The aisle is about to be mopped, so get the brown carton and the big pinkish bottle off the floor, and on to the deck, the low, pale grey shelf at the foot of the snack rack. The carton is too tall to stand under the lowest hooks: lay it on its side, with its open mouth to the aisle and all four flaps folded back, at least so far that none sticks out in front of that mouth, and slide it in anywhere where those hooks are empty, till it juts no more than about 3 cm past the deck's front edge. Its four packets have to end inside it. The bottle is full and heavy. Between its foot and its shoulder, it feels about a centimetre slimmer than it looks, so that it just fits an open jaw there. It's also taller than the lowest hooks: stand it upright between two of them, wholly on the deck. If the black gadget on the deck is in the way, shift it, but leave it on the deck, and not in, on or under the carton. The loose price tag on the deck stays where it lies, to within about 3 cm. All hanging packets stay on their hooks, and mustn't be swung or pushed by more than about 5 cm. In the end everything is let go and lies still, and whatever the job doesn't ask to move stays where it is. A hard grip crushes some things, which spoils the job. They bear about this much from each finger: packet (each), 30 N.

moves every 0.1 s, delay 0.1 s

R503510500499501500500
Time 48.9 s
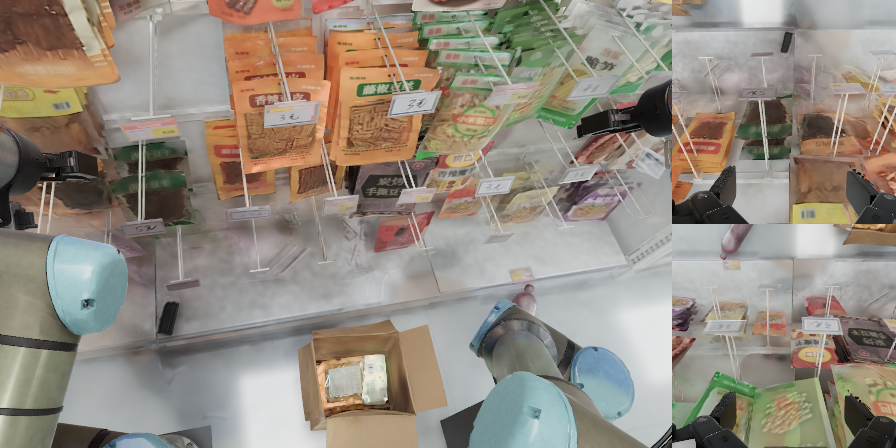C560 R630647391492588546402502481087 L418644351491588547402499482088

R507521499498502500500
R513539498496504501500
R516549498496505501500
R519562497495506501500
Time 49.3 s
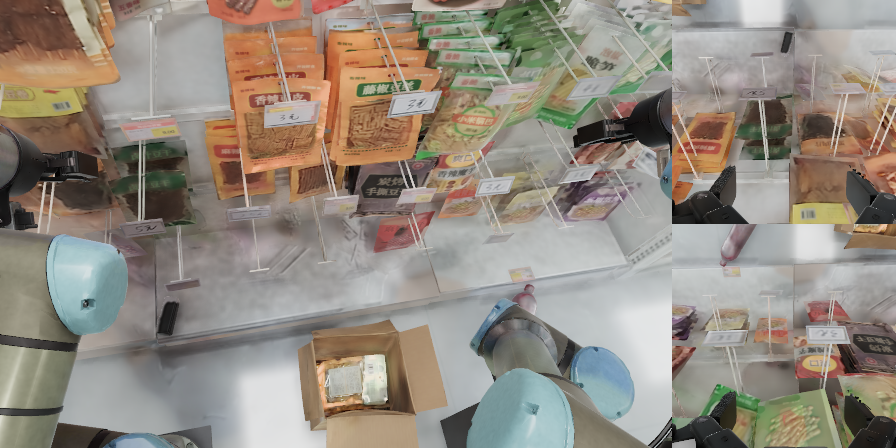C560 R634658391493590543401500484087 L418644351491588547402499482088

R521568497494506501500
R523571496493506501500
R523571497493506501500
R523571497493506501500
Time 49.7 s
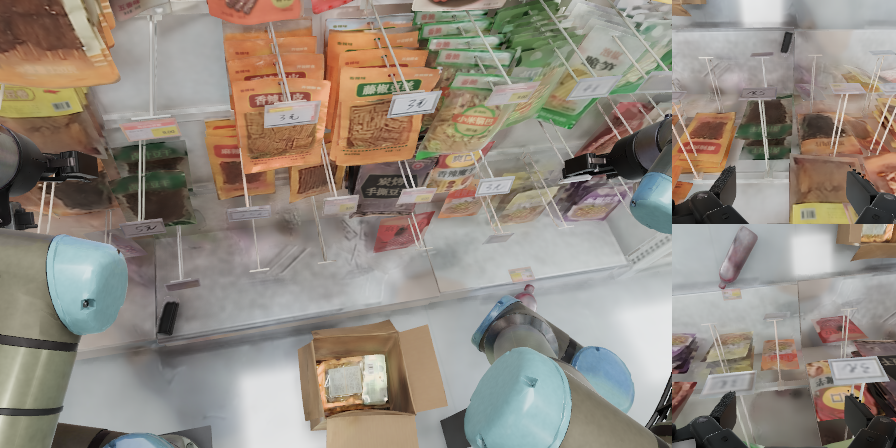C560 R641683389495593537400498492087 L418644351491588547402499482088

R523572497493507501500
R523572497493507501500
R522572497494507501500
R522571497494506502500
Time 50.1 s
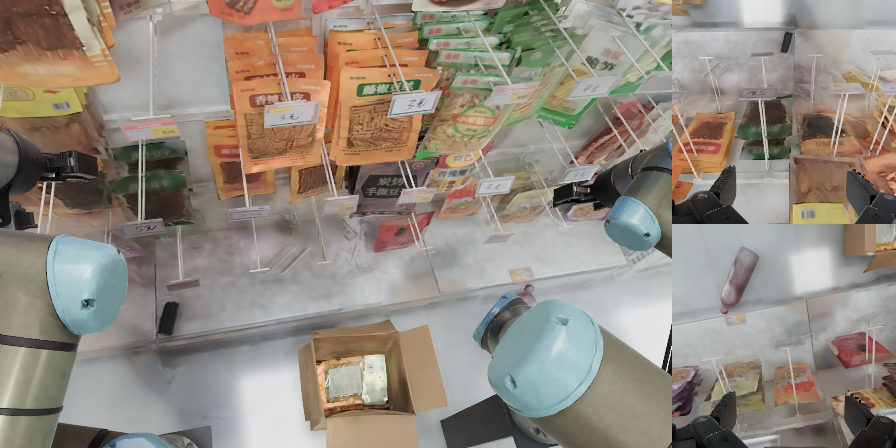C560 R649709389497596529400497500087 L418644351491588547402499482088

R522571496493506502500
R523571496493507502500
R522572496493507501500
R522572496494507501500
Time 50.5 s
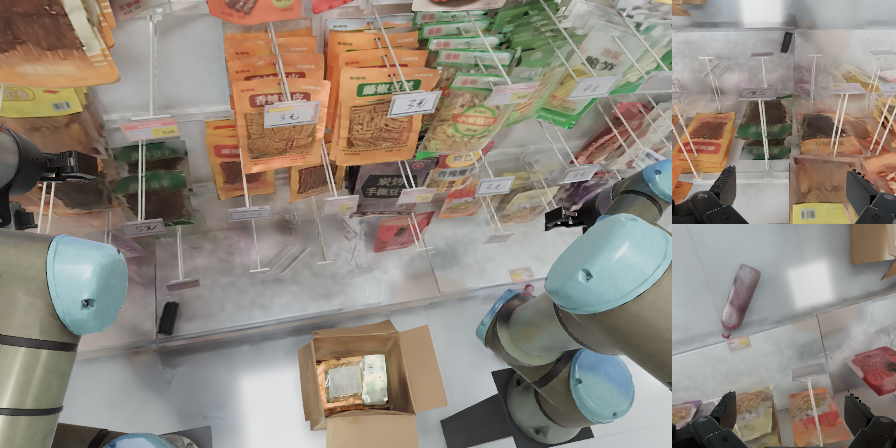C560 R658734387497598522401495509087 L418644351491588547402499482088

R522572496493506501500
R523572496493507501500
R522572496493507502500
R522572497493507502500
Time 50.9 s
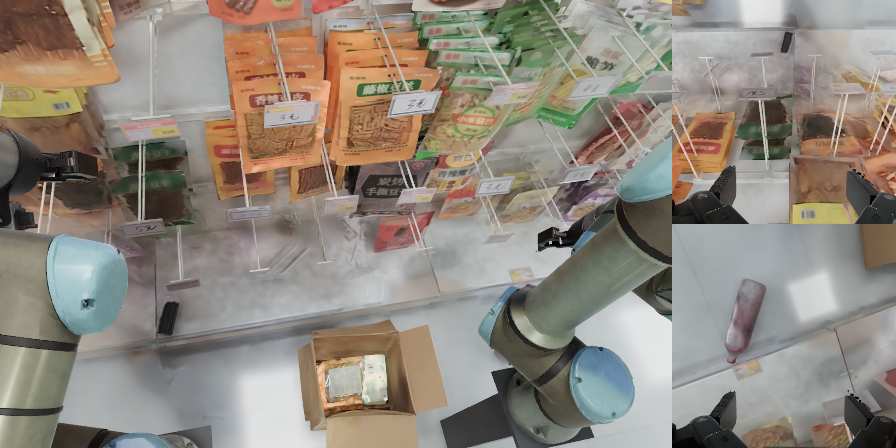C560 R665760386498599513402495518087 L418644351491588547402499482088

R523571497493506501500
R523571497493506501500
R523571496494506501500
R523572497494507501500
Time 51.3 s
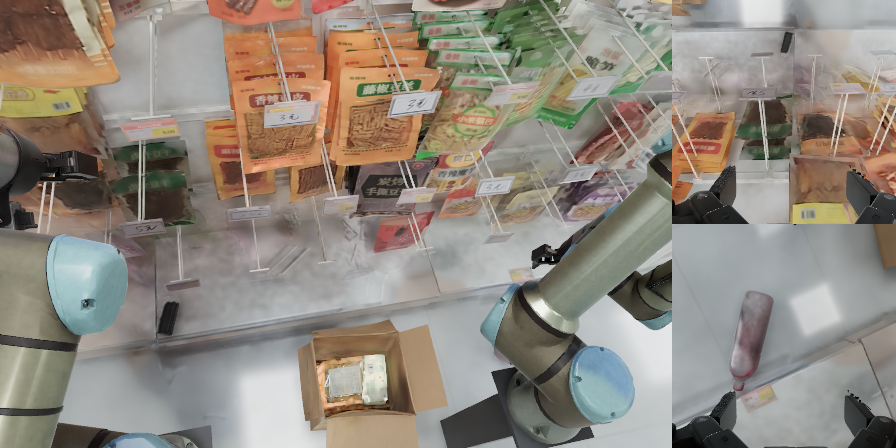C560 R674786385496600505403495525087 L418644351491588547402499482088

R522572497493507501500
R522572497493507501500
R522571497493506502500
R523572496494506501500
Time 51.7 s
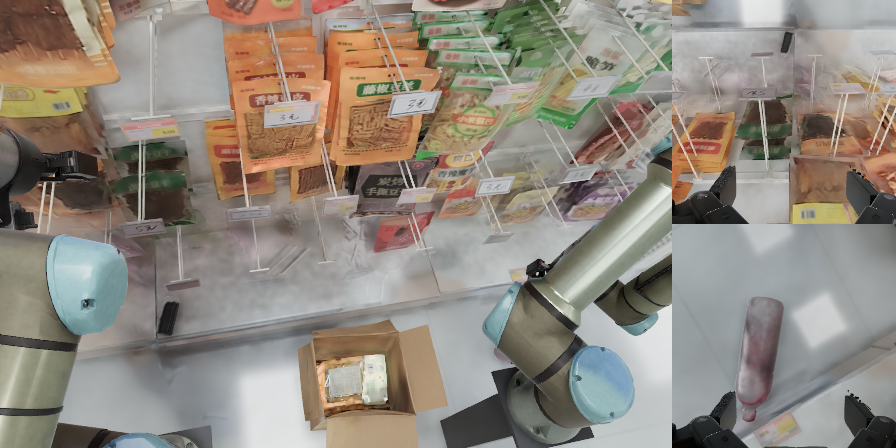C560 R682812384495600497406497534087 L418644351491588547402499482088

R523571497494506501500
R522572496494507501500
R522572497493507501500
R519563496494506501500
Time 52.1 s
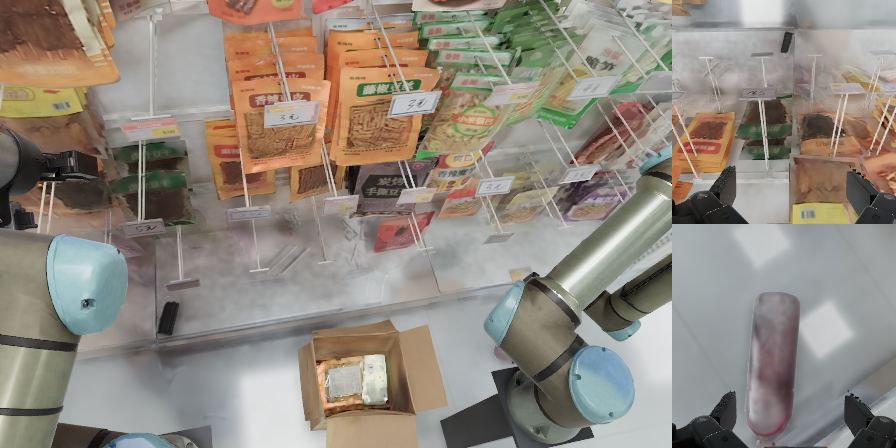C560 R689834383494599491409498540087 L418644351491588547402499482088

R516554497495505501500
R511537497496503501500
R508529498497503501500
R504514499
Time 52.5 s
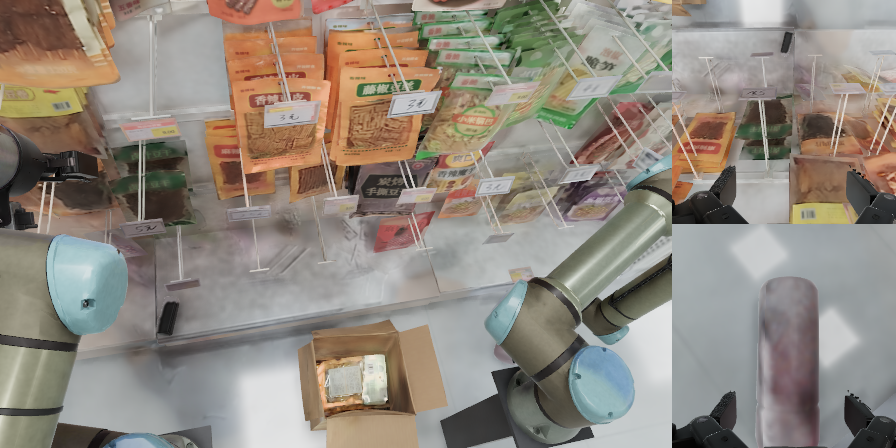C560 R695853382492599485411500546087 L418644351491588547402499482088

R502507499
hold
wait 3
R498510500
R497519500
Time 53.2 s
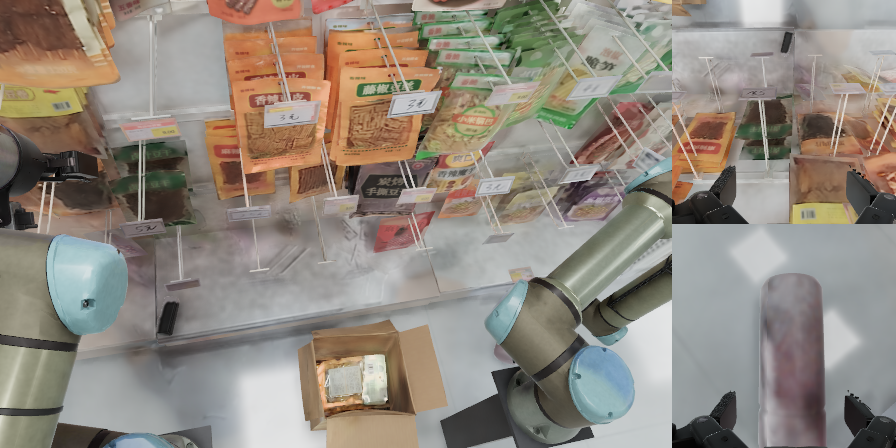C560 R695855382492598485412500547087 L418644351491588547402499482088

R495532499
R494538498
R494543495
R495543494
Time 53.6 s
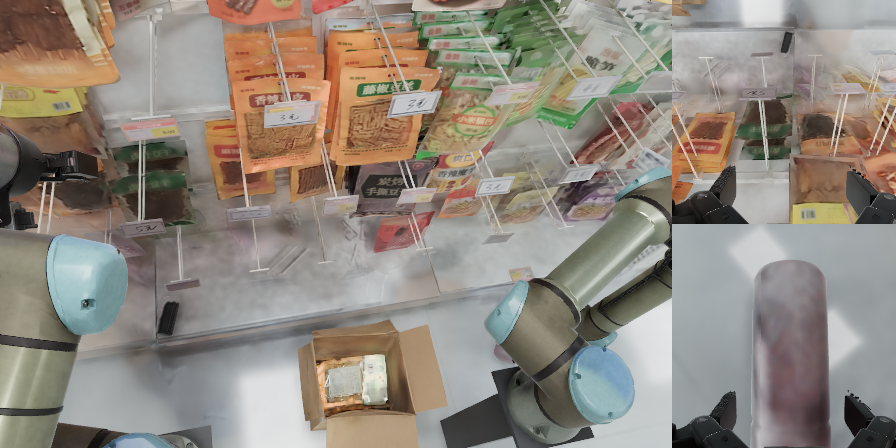C560 R693868381492598485412500547087 L418644351491588547402499482088

R497539494
R497534495
R498525496
R498519496
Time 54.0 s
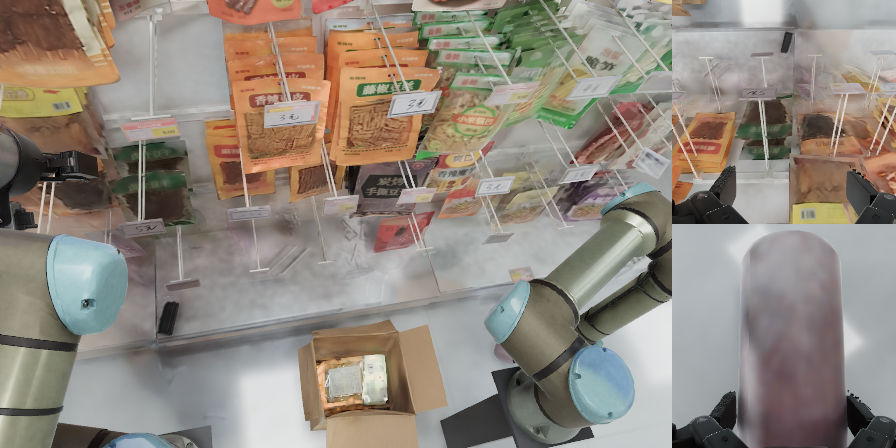C560 R692880379492598485412500547087 L418644351491588547402499482088

R500510498
R500504499
hold
hold
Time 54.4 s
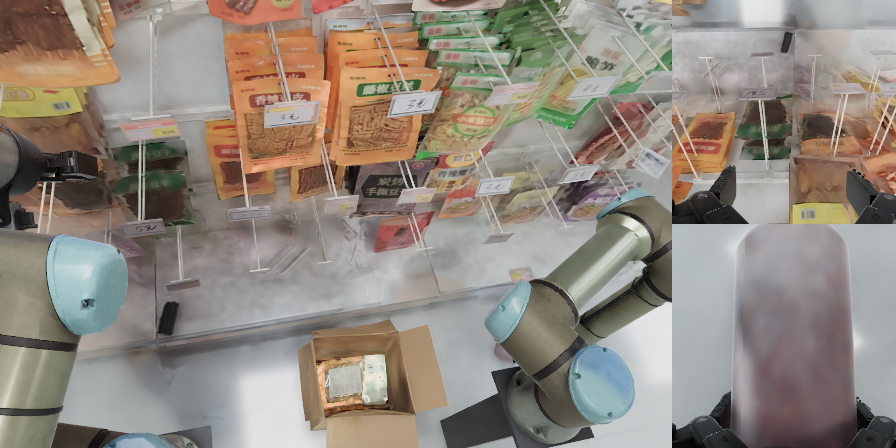C560 R692883379492598485412500547087 L418644351491588547402499482088

hold
R500500500500500500460
R500500500500500500460
R500500500500500500460
R500500500500500500460
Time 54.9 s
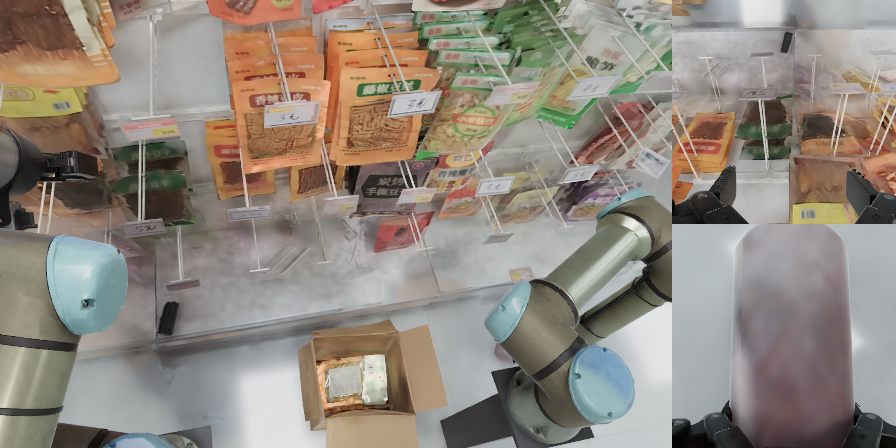C560 R692883379492598485412500547076 L418644351491588547402499482088

R500500500500500500460
R500500500500500500460
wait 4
R499498493
R499497486
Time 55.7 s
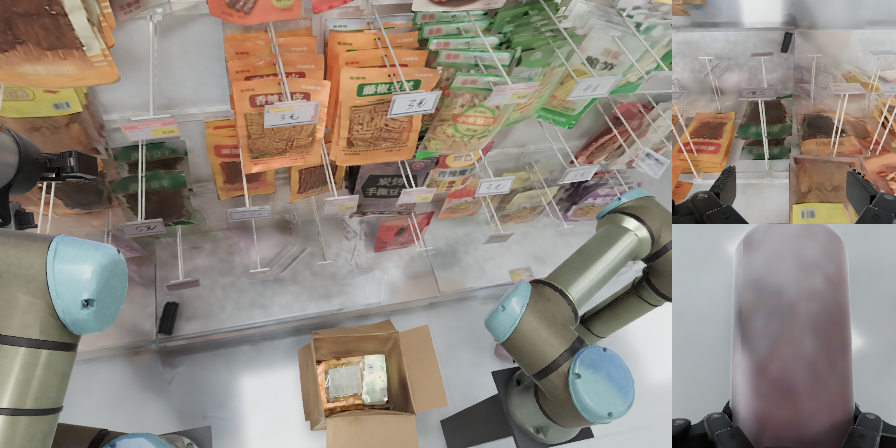C560 R692883379492598485412500547075 L418644351491588547402499482088

R498494477
R500492475
R500479475
R503467479
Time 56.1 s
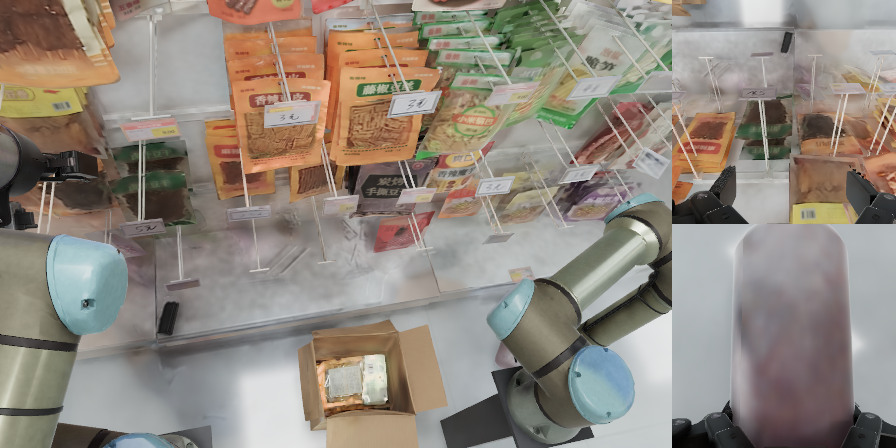C560 R691880370491598484412499547075 L418644351491588547402499482088

R510453493507499496490
R516449503514499493490
R519454515521498490490
R519463517522498490490
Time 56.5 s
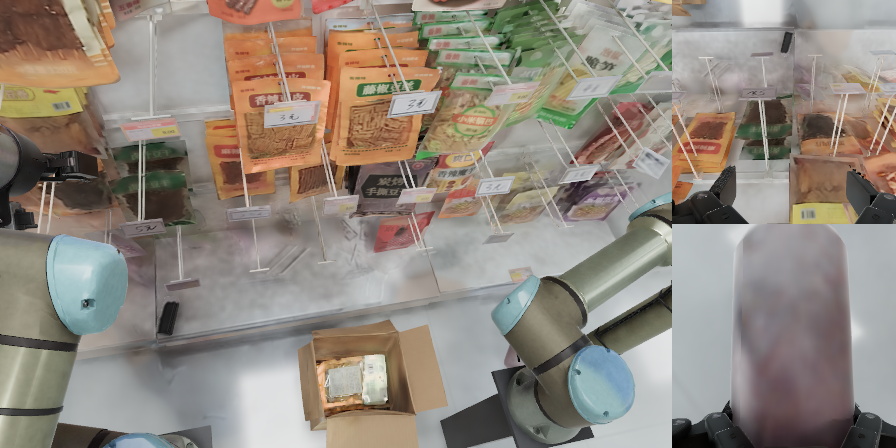C560 R695863369498600498411499546075 L418644351491588547402499482088

R518470519524498489490
R516470517523498490490
R515470517524498490490
R516469518523498490490
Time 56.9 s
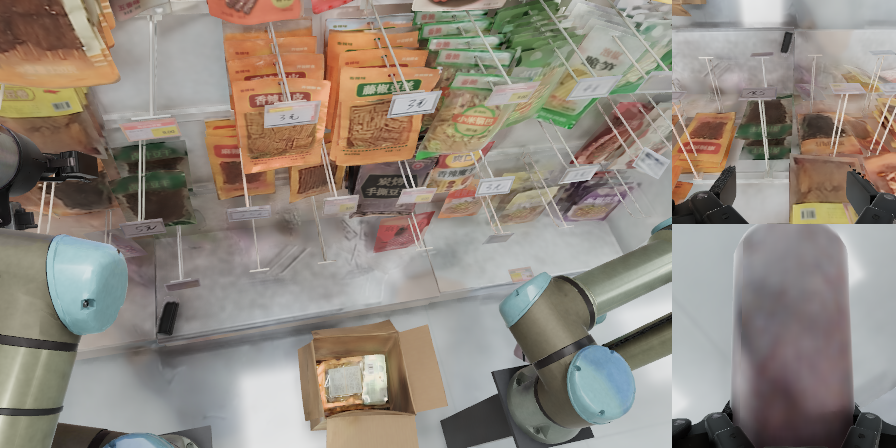C560 R701852376510596527410497543075 L418644351491588547402499482088

R516470518524498490490
R516468518524498490490
R516469518524498490490
R516468518524498489490
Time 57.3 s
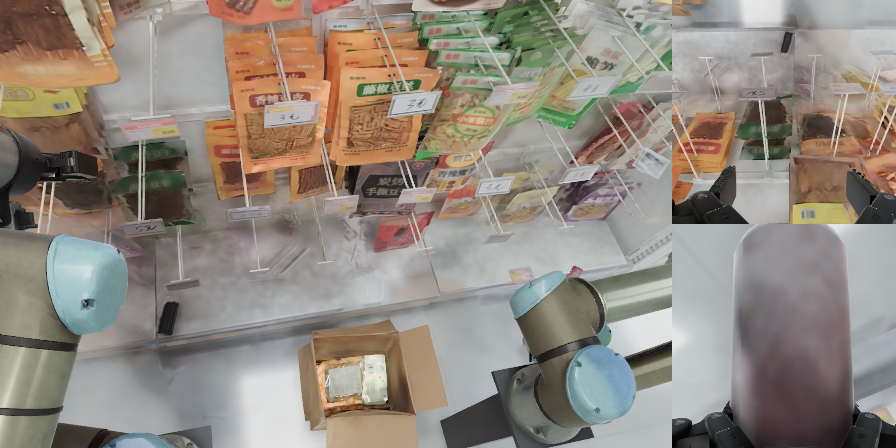C560 R707841382520582554408496540075 L418644351491588547402499482088

R516469518524498489490
R516468517524498489490
R516468517523498489490
R516467517523498489490
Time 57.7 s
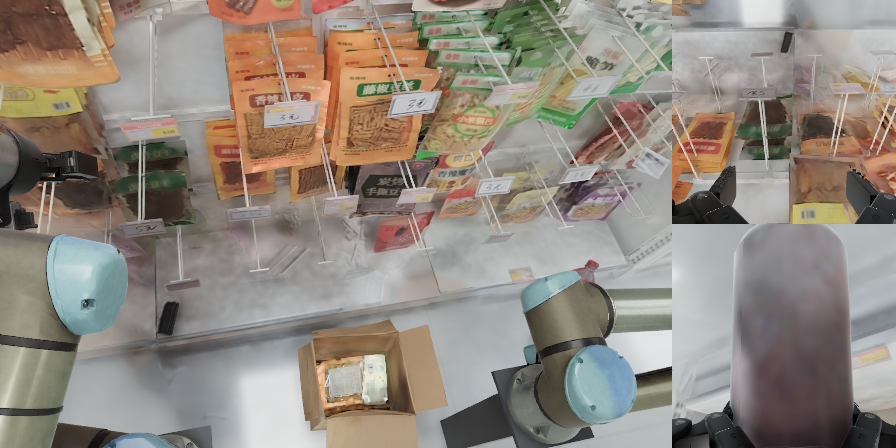C560 R712830388528559576407497536075 L418644351491588547402499482088

R516467517524498489490
R515467517524497490490
R513472515521498491490
R510475513518498492490
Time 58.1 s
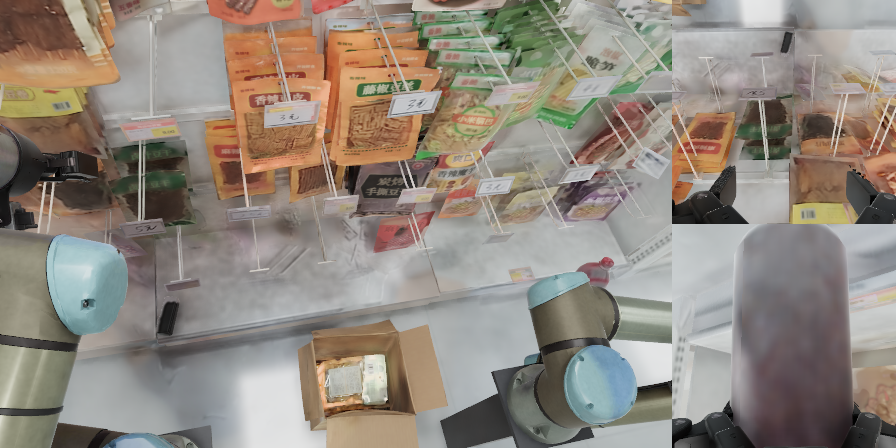C560 R718819394531531590406499533075 L418644351491588547402499482088

R507483509513499494490
R505487507509498496490
R502494503504499498490
R500496502
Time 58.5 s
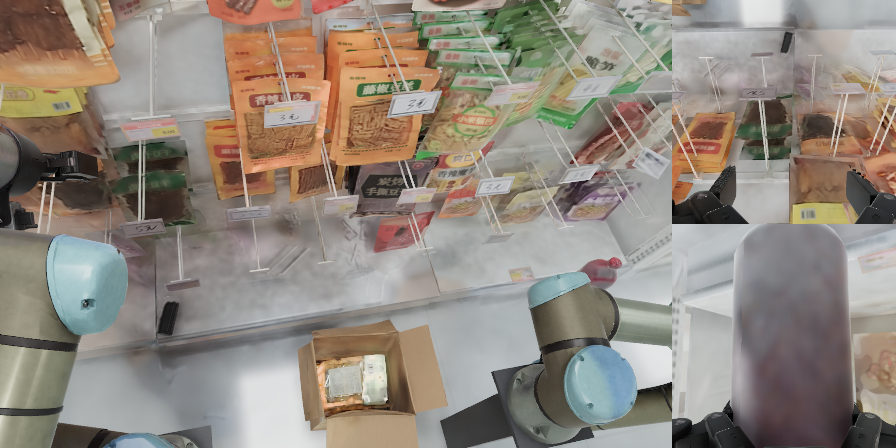C560 R721814397532518593405499532075 L418644351491588547402499482088

hold
hold
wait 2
R501500509
R502500518
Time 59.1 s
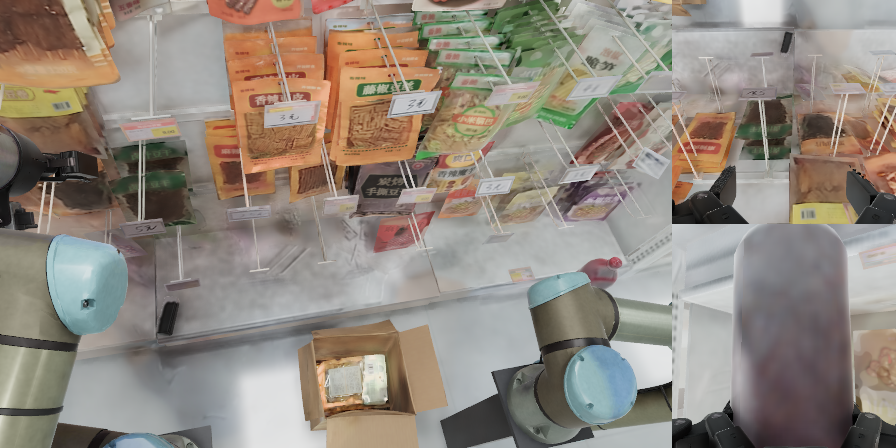C560 R720814397532518593405500532075 L418644351491588547402499482088

R505500533
R507500542
R508500553
R509500558
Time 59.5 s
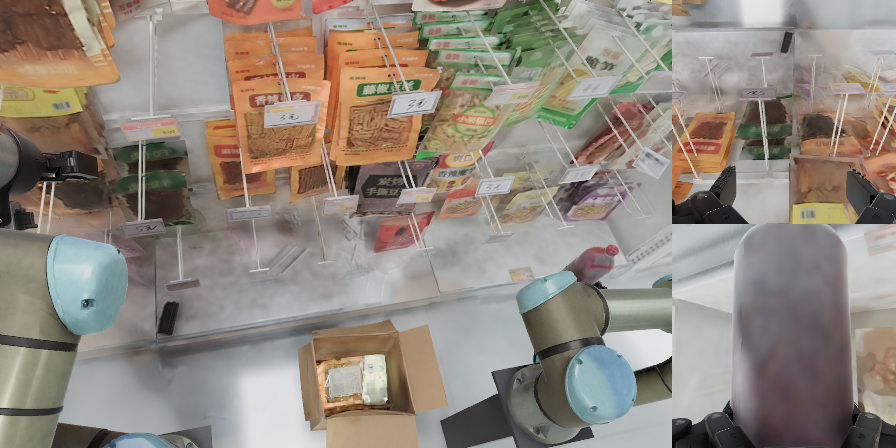C560 R722815411531518593405500532075 L418644351491588547402499482088

R509501561
R508502561
R505507551
R502510541
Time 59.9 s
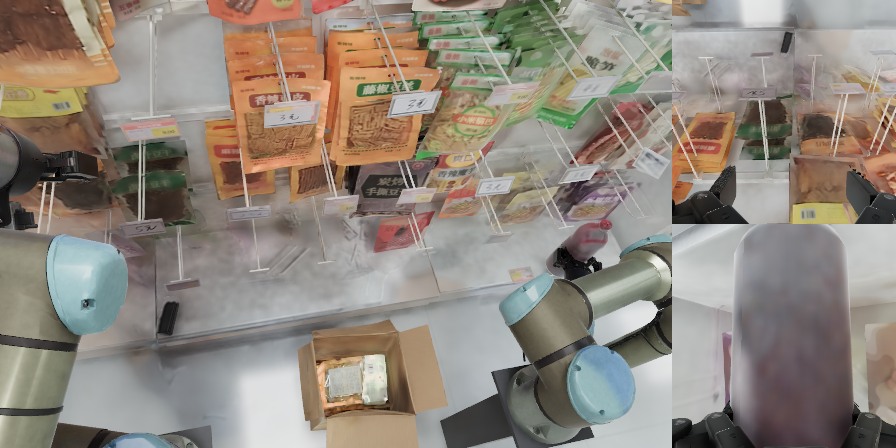C560 R724816432531518593405500532075 L418644351491588547402499482088

R500512526
R498511518
R500506507
R500502503
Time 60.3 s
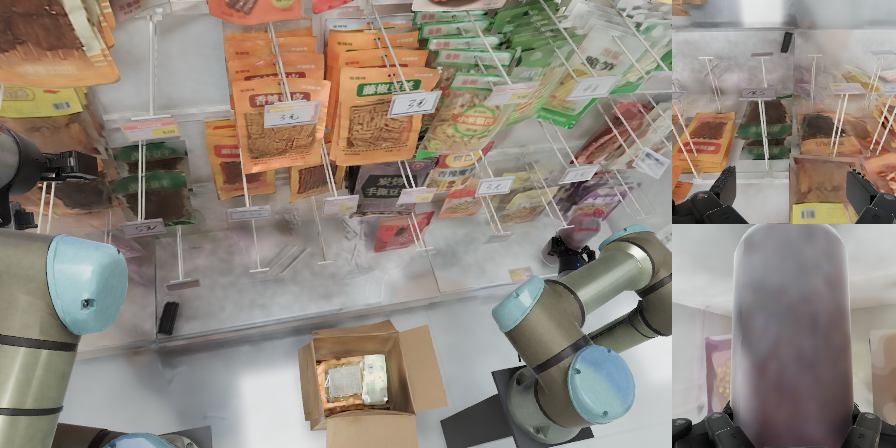C560 R723820440531518593405500532075 L418644351491588547402499482088

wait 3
R501500500
R501502500
R500502500
R500503500
R500502500
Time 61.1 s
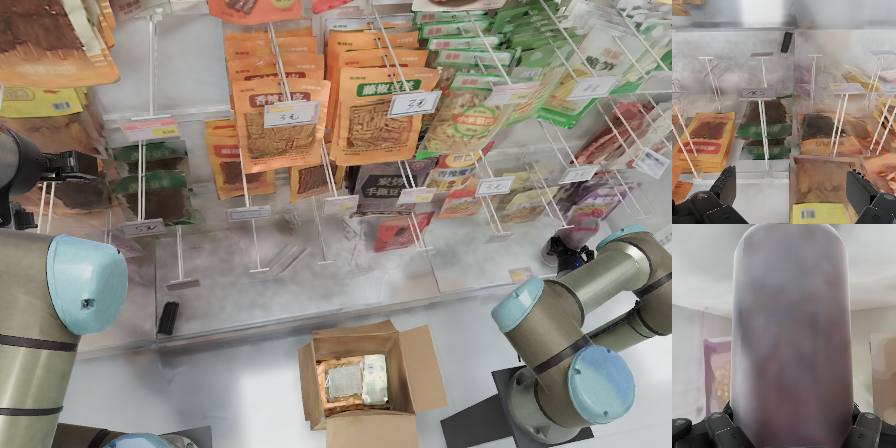C560 R723821440532517593405500532075 L418644351491588547402499482088

R500502500
R501502500
R501503500
R500503500
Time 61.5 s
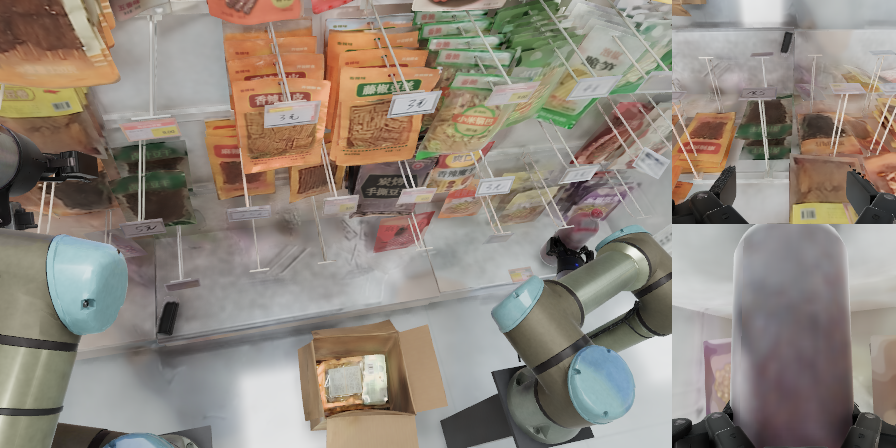C560 R724822440532517593405500532075 L418644351491588547402499482088

R500503500
R500502500
R500502501
R500500500
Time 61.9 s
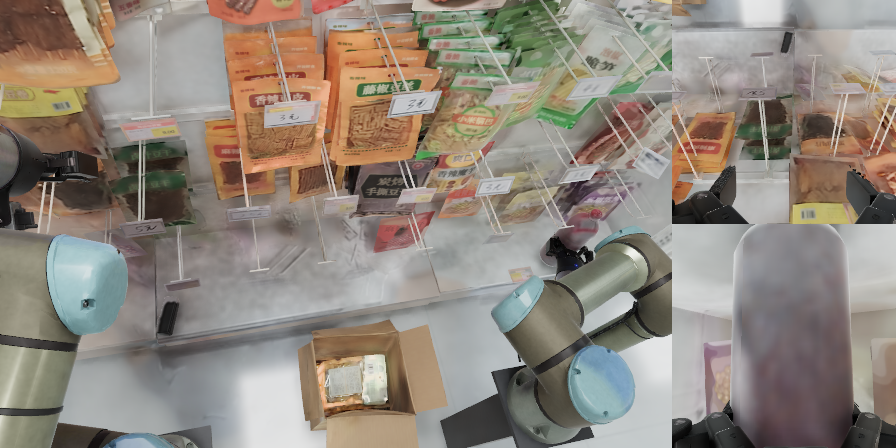C560 R724822440532517593405500532075 L418644351491588547402499482088

hold
hold
hold
hold
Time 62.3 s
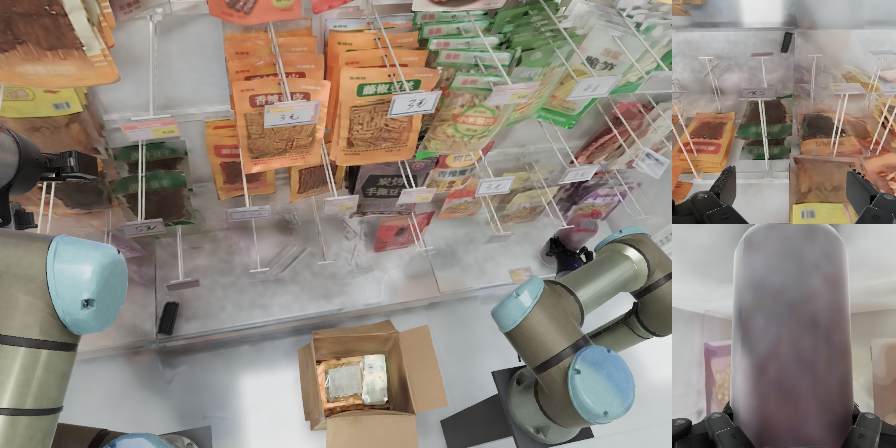C560 R723822440532517593405500532075 L418644351491588547402499482088

R500500500500500500514
R500500500500500500512
R498499494500500500512
R496498488500500500507
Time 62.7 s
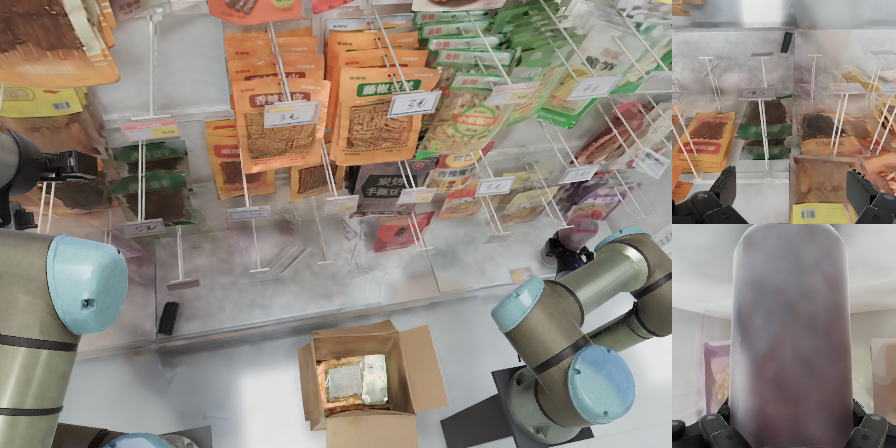C560 R723822439531517593405500532087 L418644351491588547402499482088

R491495474
R488493464
R484491452
R483491448
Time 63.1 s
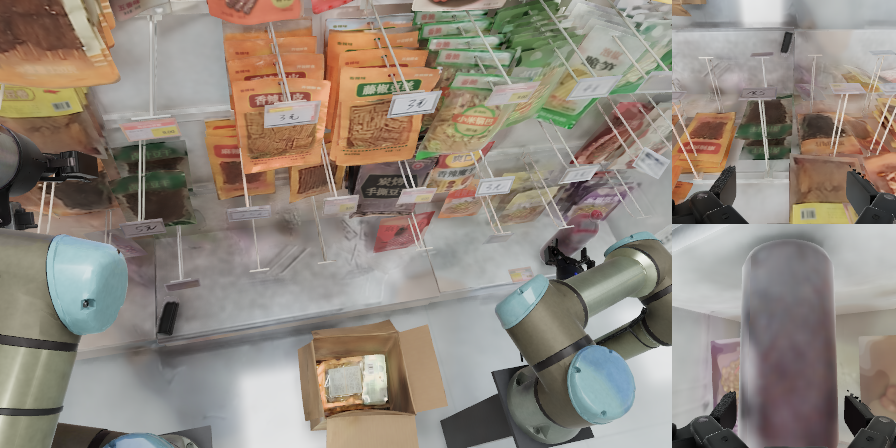C560 R719820428531517593405500532087 L418644351491588547402499482088

R485492455
R488495465
R493499482
R496501492
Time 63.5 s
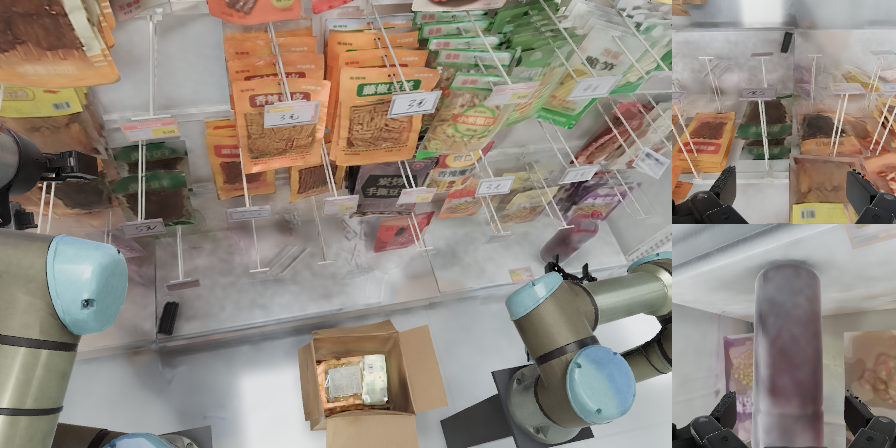C560 R715817414532517593405500532087 L418644351491588547402499482088

R498502500
hold
hold
hold
L507507497499500500460
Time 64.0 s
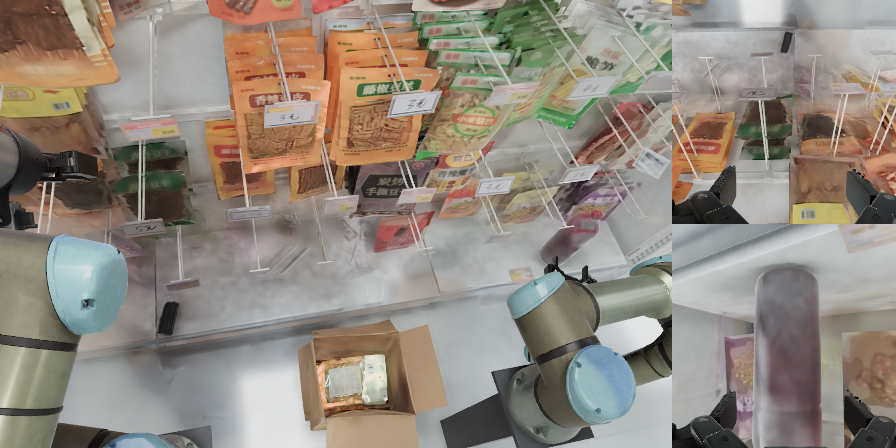C560 R715817414532517593405500532087 L418644351491588547402499482088

L514515493498501500460
L527529487496502500460
L534536484496502501460
L544545480495503501460
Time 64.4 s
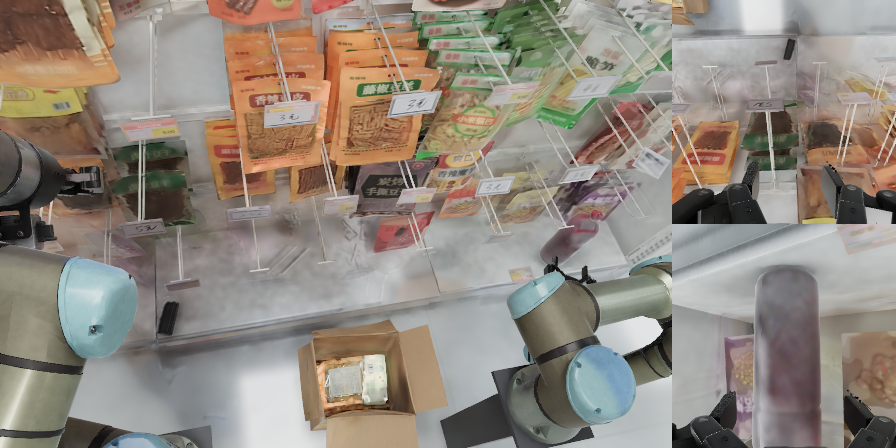C560 R715817414532517593405500532087 L425650348491589544401498484051

L547549478494503501460
L549552477494503500467
L549552477494502500483
L549552477495502500493
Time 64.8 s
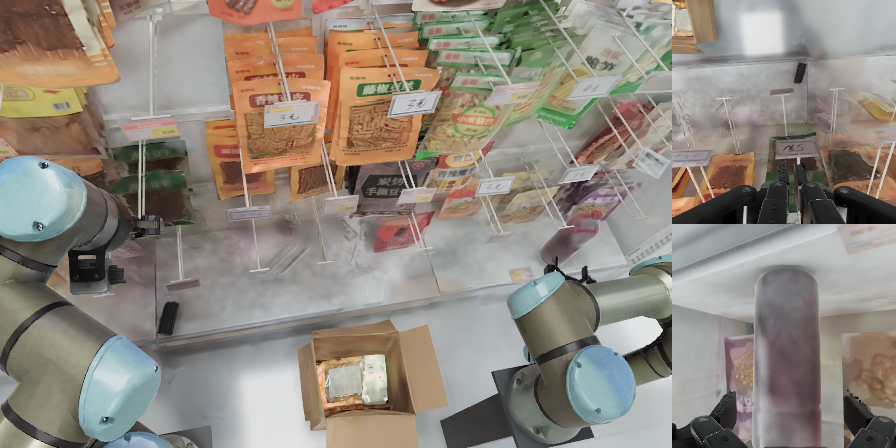C560 R715817414532517593405500532087 L444670339492593537401497488001

L549553477495502501500
L548553477496503501500
L548553477496502500500
L548553477496502500500
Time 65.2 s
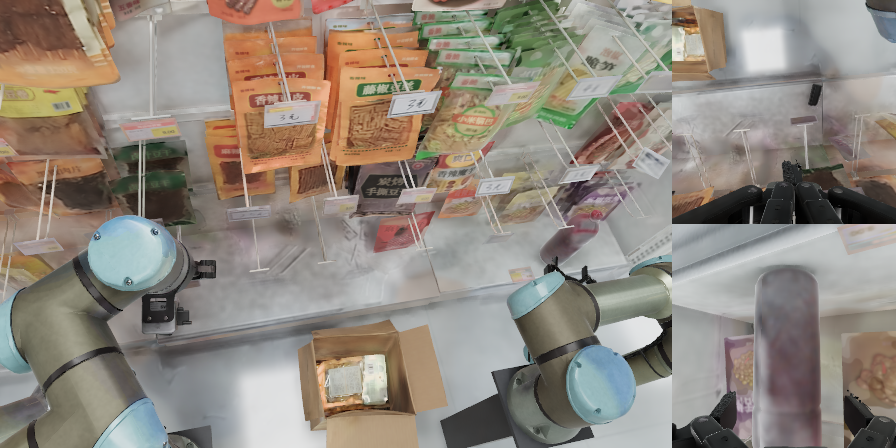C560 R715817414532517593405500532087 L461689331493594532400495491001

L548553477496502500500
L548553476496502500500
L547553476496502500500
L547554476496501500500
